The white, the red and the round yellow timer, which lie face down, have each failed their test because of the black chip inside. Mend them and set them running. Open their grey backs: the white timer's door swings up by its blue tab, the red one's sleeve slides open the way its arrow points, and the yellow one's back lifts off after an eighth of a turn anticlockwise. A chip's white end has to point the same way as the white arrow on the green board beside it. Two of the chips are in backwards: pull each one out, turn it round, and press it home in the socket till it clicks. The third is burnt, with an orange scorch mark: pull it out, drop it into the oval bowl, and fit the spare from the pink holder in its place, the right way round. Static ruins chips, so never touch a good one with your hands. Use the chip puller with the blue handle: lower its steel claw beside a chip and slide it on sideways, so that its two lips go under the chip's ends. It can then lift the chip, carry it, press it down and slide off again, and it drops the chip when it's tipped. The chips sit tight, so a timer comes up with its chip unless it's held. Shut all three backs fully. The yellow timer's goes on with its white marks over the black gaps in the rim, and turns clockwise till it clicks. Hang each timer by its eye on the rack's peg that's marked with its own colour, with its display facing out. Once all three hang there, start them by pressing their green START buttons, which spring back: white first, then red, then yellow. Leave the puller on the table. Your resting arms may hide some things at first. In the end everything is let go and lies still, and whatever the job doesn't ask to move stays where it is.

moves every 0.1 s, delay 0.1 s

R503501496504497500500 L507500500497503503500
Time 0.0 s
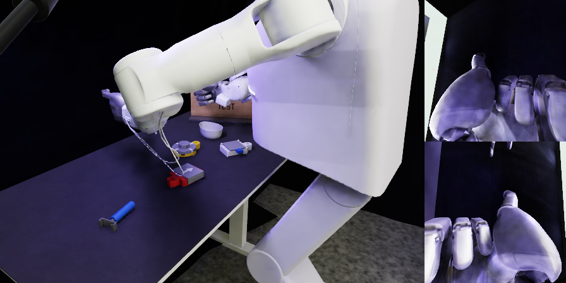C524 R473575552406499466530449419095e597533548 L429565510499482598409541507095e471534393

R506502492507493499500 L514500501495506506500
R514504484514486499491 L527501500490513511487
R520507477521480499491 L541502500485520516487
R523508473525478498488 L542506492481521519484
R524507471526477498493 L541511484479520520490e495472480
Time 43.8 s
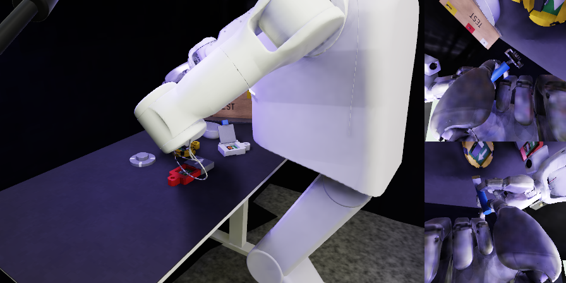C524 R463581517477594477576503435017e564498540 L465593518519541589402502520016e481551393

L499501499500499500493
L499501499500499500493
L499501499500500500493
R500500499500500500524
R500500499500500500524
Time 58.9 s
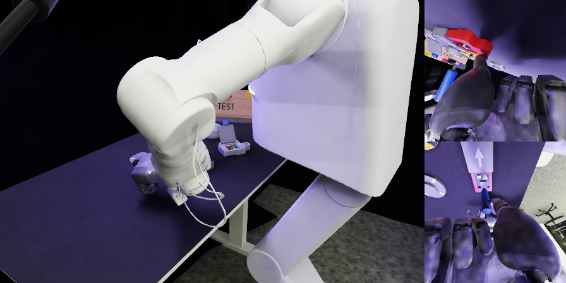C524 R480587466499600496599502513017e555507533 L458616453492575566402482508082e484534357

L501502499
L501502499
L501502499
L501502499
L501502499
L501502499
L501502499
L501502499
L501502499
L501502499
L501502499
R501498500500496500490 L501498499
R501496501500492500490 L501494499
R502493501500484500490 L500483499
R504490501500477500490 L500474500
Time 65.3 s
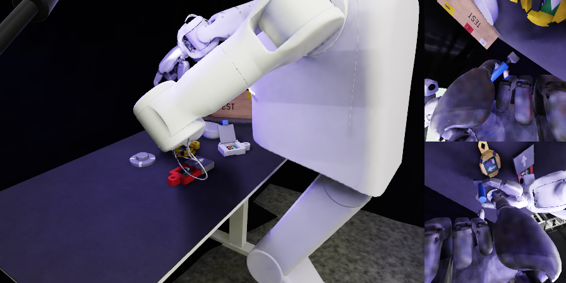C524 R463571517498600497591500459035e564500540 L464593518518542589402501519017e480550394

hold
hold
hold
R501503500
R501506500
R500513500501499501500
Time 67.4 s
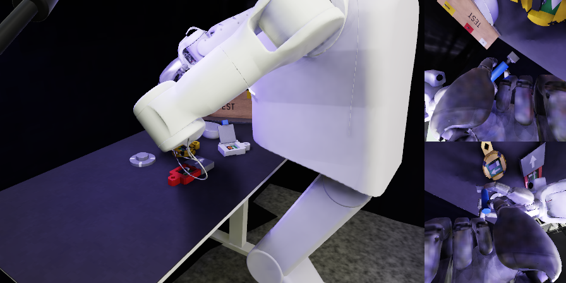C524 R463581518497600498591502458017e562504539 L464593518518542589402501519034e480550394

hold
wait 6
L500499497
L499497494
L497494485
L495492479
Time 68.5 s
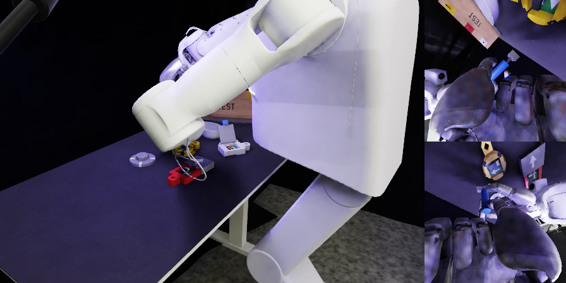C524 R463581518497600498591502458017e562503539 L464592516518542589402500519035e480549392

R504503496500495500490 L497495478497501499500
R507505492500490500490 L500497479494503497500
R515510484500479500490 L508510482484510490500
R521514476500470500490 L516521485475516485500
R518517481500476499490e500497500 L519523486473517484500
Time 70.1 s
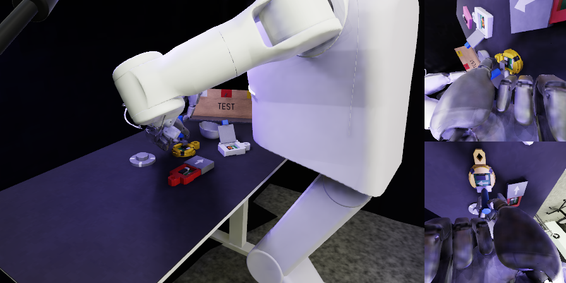C524 R472593507499600497600501501017e562505540 L474607500563566541422550538035e472537392

R500514499 L501515500
R500512500 L501513500
R500510500 L500509499
R500508500 L500506500
R500504500 L500503500
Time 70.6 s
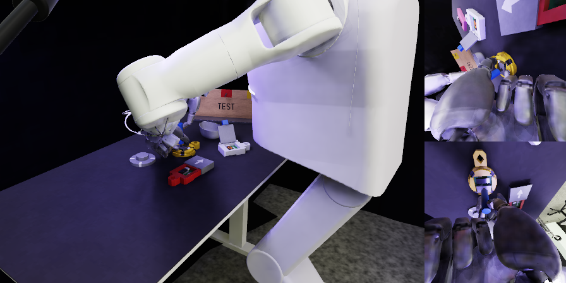C524 R472599507498600497600502502017e561508539 L474613500563567540423550539035e473538394

L501502500e498496502
L501502499e498495502
L501502499
L501502499
L501502498
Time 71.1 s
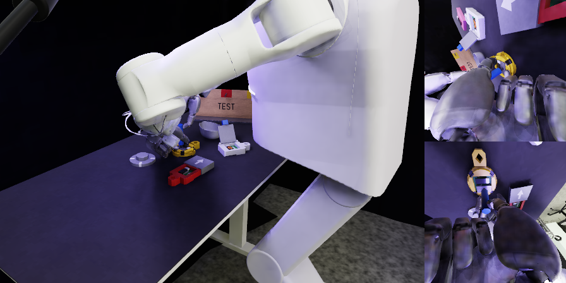C524 R472600507498600497600502501017e561509538 L474614500563567540422550539035e472538395

L501502498
L501502498
L501502498
L500502499
L500501499
L501501498
L501502498
L500502499
hold
R500499501499501500490
R500499503
R501499502
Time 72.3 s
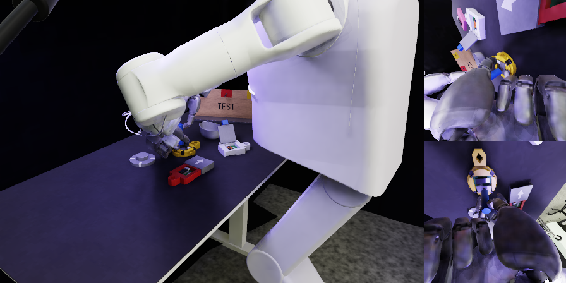C524 R472599507498600497600502501017e561509539 L474614500563567540423550539035e472538395

R501500501
R502500503
R505500505
R506500506
R506500506
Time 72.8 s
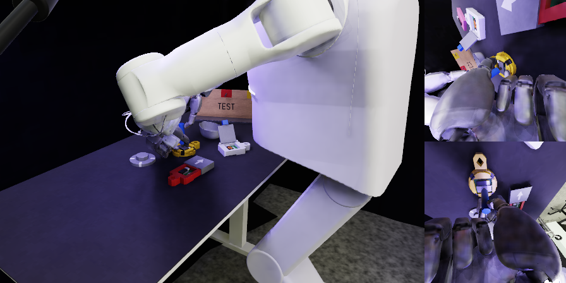C524 R474599509498600497600502500017e562508540 L474614500563567540423550539035e472538395

R506500506
R506499507
R503499504
hold
hold
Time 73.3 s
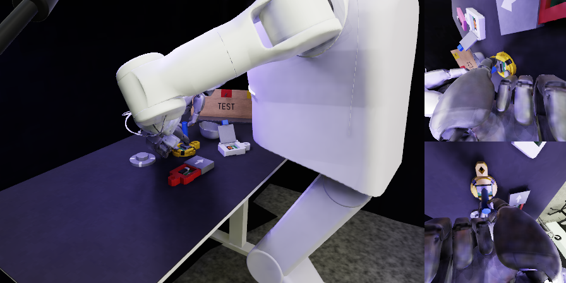C524 R476599511498600497600502500017e565507541 L474614500563567540423550539035e472538395

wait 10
R500497500 L500502499
R500494500 L500502499
R500489500 L500502498
R501487500 L500502498
R500485501 L500502498
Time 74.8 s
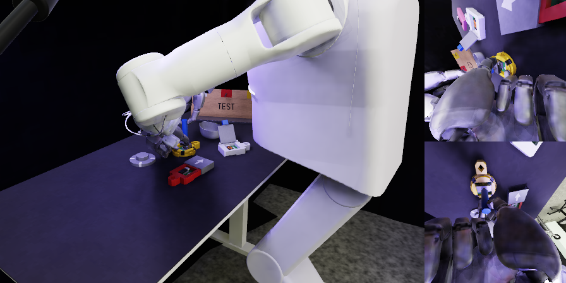C524 R476596511498600497600502501017e565506542 L474614500563566540423550539035e472538395

R500484501 L500502498
R501488501 L500502498
R501492500 L500502498
R500497500 L500502498
L500502498e498496502
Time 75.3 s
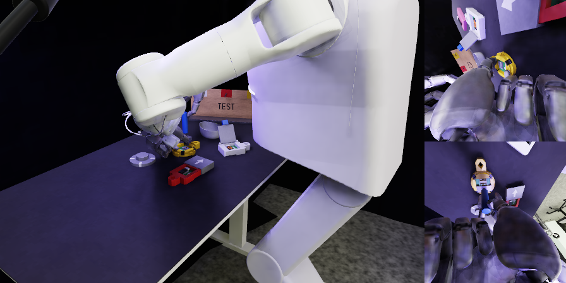C524 R476590511498600497600502500017e567502542 L474614500563566540423550539035e472537395

L500502498e498496502
L500502498
L500502499
L500502499
L500502498
L500502498
L500502498
L500502498
L500502498
L500502498
L500502498
R500496500 L500499498
R500493500 L500496498
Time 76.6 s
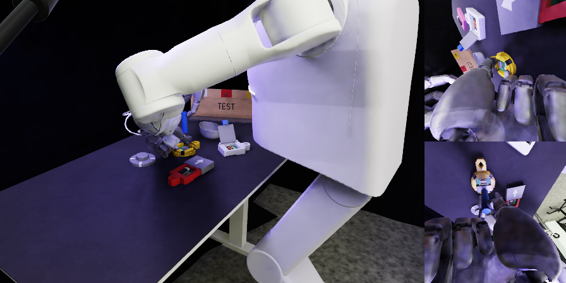C524 R476590511498600497600502501017e567502542 L474614500563567540423550539035e472536395

R498490509498509498490 L500485499
R496490516496518495490 L500476502
R492491525495526493490 L496472513505496503500
R491493530494532491490 L493470523509492506500
R491494531493533491490 L491467535512489510500e496491511
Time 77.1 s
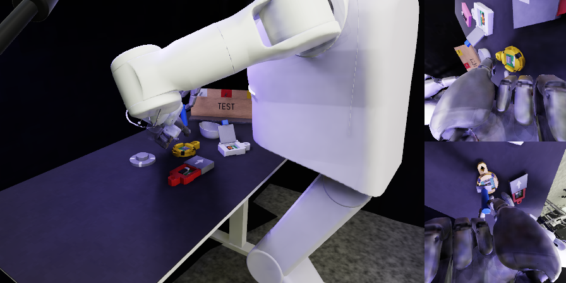C524 R473585521506599488593490464017e567502543 L473603504558567547418544537035e471533395

R491494530493532492490 L489464544514487512500e496492520
R492494527493528493490 L492467541513488511500
R493495523494524495490 L494473534511490509500
R496497516496516497490e492494494 L496481523508493506500
R498498509497509498490e492490494 L497487515505496503500e498491513
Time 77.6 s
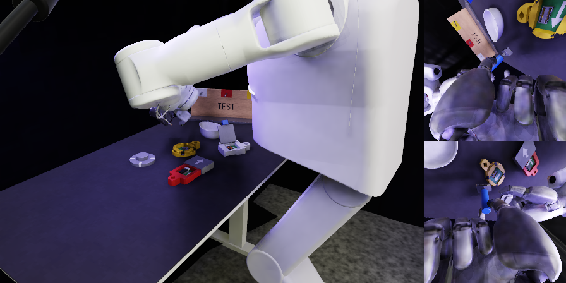C524 R470583535508596473564474428017e564504541 L469588523534563570406522526035e470532402

R497497505499504499490 L498494507502498501500e497490508
R499499502 L499496503
hold
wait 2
L501501503
L503503506
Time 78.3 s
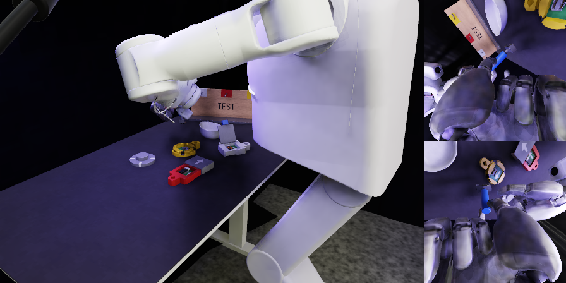C524 R469582536508596472562473426017e563502540 L468587525532562572405521524035e470530406

L505508511
Re496490496 L507511515501499500500
Re495488495 L508511514e502497520
R498499499 L507510512e501493520
L503505509
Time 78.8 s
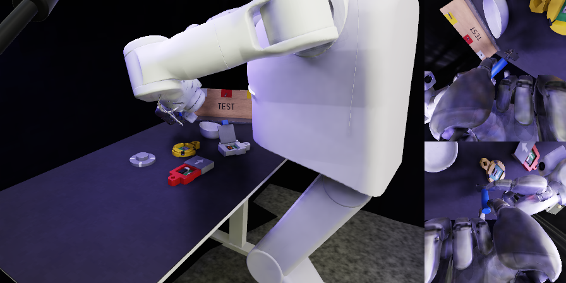C524 R469582535508595471562473426017e562499539 L471592531531561573405520523035e471531413

L503504505
Re496490495 L501502502500500500470
Re496490496 L500500501500500500470
L500500500500500500492
L500500500500500500492
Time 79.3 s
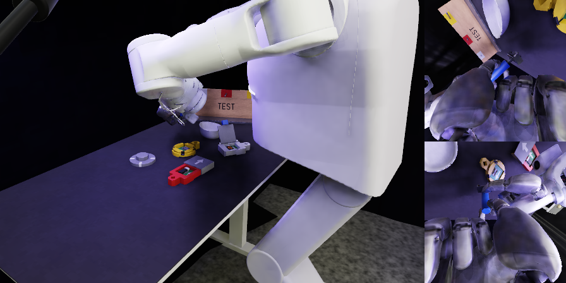C524 R469582536508596472561473426017e561498538 L472593533531561573405520524017e472531415

L500500500500500500492
R500500500500500500524
R500500500500500500524
R500500500500500500516
hold
